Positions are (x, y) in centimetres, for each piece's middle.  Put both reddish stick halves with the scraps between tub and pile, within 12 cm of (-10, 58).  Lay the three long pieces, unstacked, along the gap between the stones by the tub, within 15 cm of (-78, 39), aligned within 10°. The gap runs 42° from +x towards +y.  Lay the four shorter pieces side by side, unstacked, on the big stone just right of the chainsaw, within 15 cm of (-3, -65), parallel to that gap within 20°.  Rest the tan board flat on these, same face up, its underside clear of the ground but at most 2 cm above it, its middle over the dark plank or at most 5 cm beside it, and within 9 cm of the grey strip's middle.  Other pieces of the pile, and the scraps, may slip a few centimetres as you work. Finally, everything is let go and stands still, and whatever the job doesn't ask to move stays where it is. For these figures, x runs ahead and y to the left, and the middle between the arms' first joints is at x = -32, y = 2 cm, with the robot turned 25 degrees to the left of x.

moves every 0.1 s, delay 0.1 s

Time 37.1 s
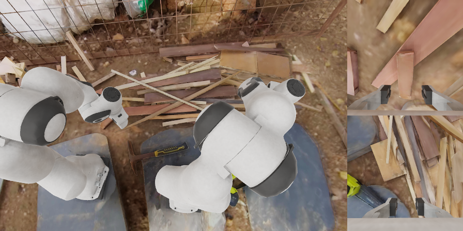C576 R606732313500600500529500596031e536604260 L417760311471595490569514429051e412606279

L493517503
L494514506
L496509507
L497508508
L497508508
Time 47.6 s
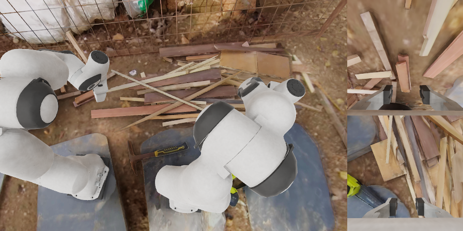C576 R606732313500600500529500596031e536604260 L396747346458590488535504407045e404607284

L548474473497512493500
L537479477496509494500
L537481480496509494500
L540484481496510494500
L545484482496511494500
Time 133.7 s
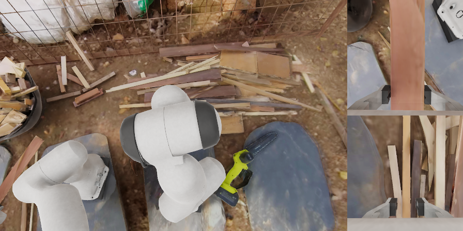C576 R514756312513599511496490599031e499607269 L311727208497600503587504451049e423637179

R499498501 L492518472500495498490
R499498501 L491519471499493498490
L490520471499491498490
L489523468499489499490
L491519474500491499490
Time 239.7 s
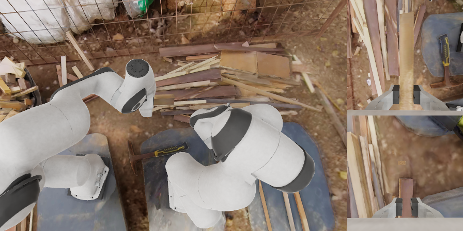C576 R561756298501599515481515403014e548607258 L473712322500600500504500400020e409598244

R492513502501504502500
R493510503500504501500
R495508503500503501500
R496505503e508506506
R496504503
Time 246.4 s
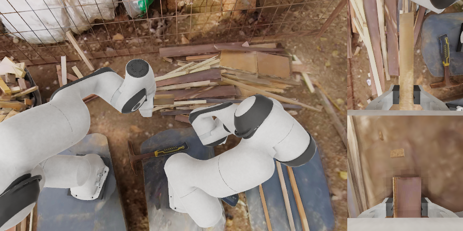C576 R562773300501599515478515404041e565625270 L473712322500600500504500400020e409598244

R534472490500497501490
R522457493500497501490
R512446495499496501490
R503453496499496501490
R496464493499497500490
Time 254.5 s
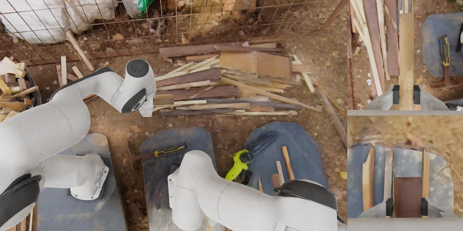C576 R633757179504600508402505482041e571618215 L473712322500600500504500400020e409598244

R510525486e520522493
R510524491
R509522495
R508520496
R508518497
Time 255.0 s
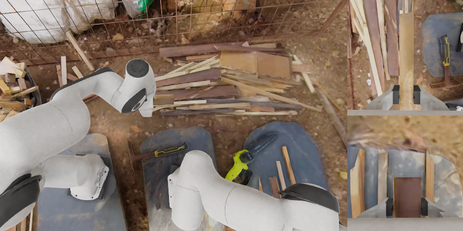C576 R633765175503600509401505484041e576623212 L473712322500600500504500400020e409598244

R509515497
R509514497500499497490
R508514497500499497490
R508515497500499497490
R508516497500499497490
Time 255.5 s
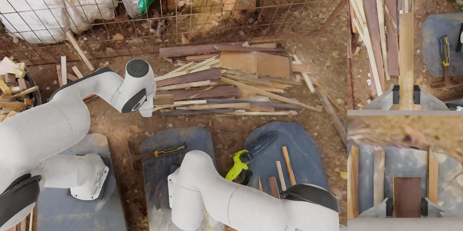C576 R633768175502600510401504484041e578626212 L473712322500600500504500400020e409598244

R508513497500499496490
R508511497500499496490
R508508497500499496490
R508506497500499496490
R508505497500499497490
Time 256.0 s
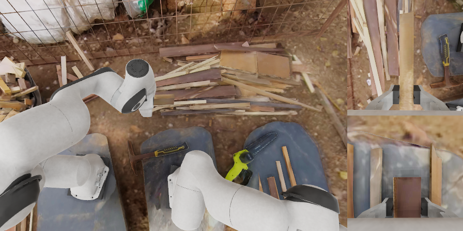C576 R633770175503600509401504484041e579628211 L473712322500600500504500400020e409598244

R507505497500499497490
R506505497500499497490
R504505498
R502504499
hold
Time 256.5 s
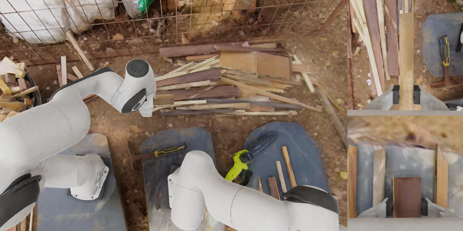C576 R635772174505599509402507484041e580629211 L473712322500600500504500400020e409598244

hold
R500498501
R500497501
R499497501
R499498501
R499498501
R499498501
R499498501
R499498501
R499498501500500500514
R499498501500500500509
R499498501500500500509
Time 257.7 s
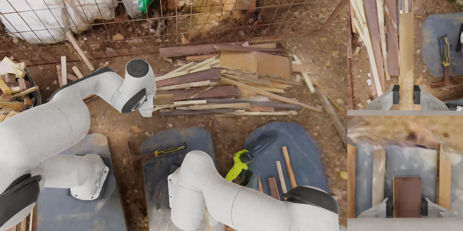C576 R636772174506599509402507483043e580630210 L473712322500600500504500400020e409598244

R499498501
R499498501
R499498501
R499498501
R498483501
R497469500500499501500
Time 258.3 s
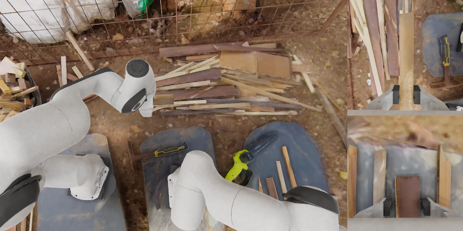C576 R636772174506599509402508483048e580629210 L473712322500600500504500400020e409598244

R496468500
R496462510503496502500
R496462521505493503500
R496461528506491504500
R495470522504492504500
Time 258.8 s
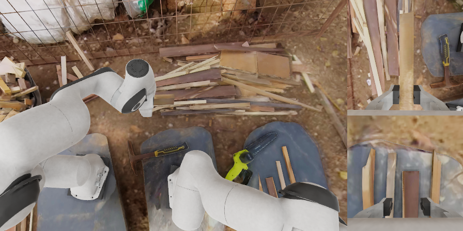C576 R637761177507599512402510480048e575622214 L473712322500600500504500400020e409598244

R496476526504491505500
R496481531505490506500
R497483538506488507500
R498487531504490506500
R499485533504489506500
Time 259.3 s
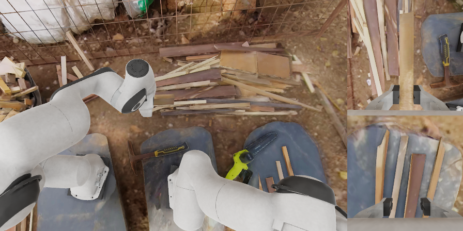C576 R638752190503598521405509469048e569615218 L473712322500600500504500400020e409598244

R499484534505488507500
R499482538506487507500
R500485530504490506500
R502484530504489506500 L510501499500500498490
R502484531504488507500 L519501498500500496490
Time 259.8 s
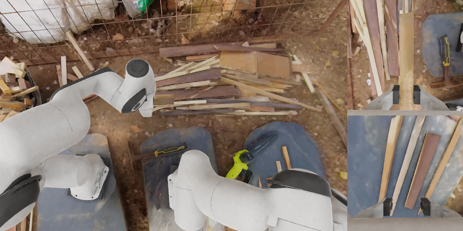C576 R639746204495596529410508457048e566612221 L473712322500600500504500400020e409598245

R503482536505486508500 L529502497500500495490
R504485527503489507500 L528503497500500495490
R505485528503489507500 L537505496500499494490
R504485529503488507500 L544507496499498492490
R504483533504486508500 L551507495499498491490
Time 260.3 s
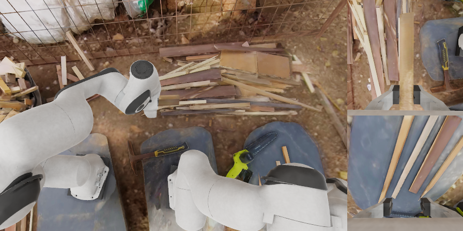C576 R640740218486593535417508445048e564611224 L480711321503600501502501400020e410598247

R504486526502488507500 L543508496499498493490
R504486527502488507500 L545508496499498493490
R502485528502487508500 L546508498500498493490
R501484532502486509500 L550508498500499492490
R501487524501488508500 L542508498500499494490
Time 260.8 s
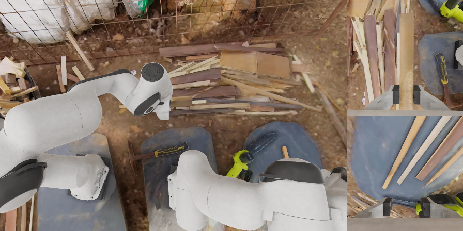C576 R641734233475589539425508434048e564611227 L494712319512599501503500400020e411599255

R500487526500487508500 L544509497500499493490
R498487527500487508500 L546509497500499493490
R497486531501485509500 L551509496500499492490
R499490524500488508500 L543509496500499494490
R497490524500487508500e510507512 L544510496499499493490
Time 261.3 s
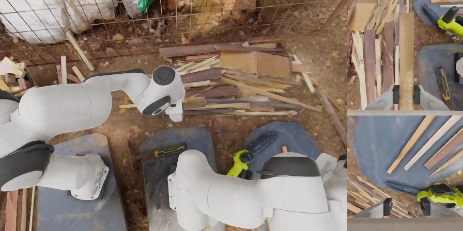C576 R640727247463584540435507424048e564611230 L509712317520598501503501400020e414601265

R496491525499487509500 L545511497500499493490
R494490529500485510500 L550512497500499492490
R497494522499487508500 L542512497500499493490
R496495523498487509500 L544513496499499493490
R494497524498486509500 L545514496500499493490
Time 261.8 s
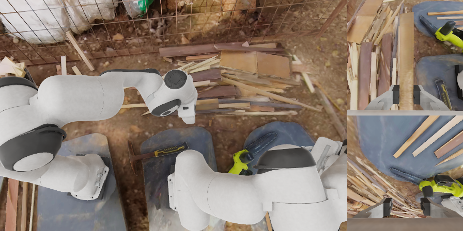C576 R637720261451579538446507416048e564611234 L523714315528596501503500400020e418605274

R492496528499484510500 L550513496500498492490
R495499521498487509500 L543512496500499493490
R494499522497487509500 L544513495500499493490
R492498522497486509500 L545515495501499493490
R490497526497485510500 L550515495501499492490
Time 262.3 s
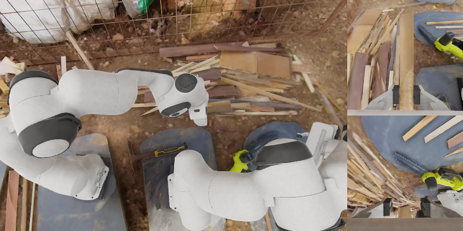C576 R632716274440573533459507409048e565612237 L537716313535594500503499400020e425611281

R493499520496487508500 L542514494501499493490
R493499522496487508500 L544515493500499493490
R492498523496486509500 L546515494500499493490
R490496526496485510500 L550515494501499492490
R494499520495488508500 L543514494501499493490
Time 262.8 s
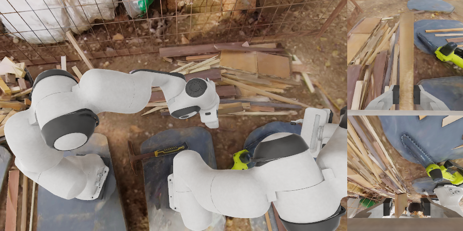C576 R625711287429566525473507404048e566613241 L550719311542591501503499400020e433617284

R494499522494487508500 L538514494501499494490
R493499523494487509500 L534514495501499494490
R490497527493486510500 L533512496501499494490
R495500521493488508500 L528510496501499495490
R490504520492489507500 L520509496501499496490
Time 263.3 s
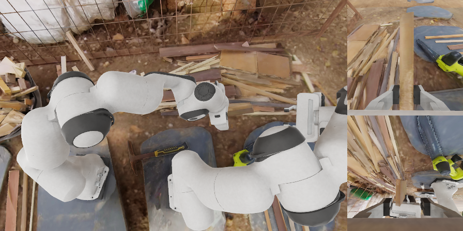C576 R618706300420558514488508401048e568616246 L562721310547588501503499400020e440624286

R487507517492490506500 L514507497501499497490
R485509515491490506500 L509506498
R486509513491491505500 L506505498
R493508507491493504500 L506505497
R496511501491495503500 L506505496
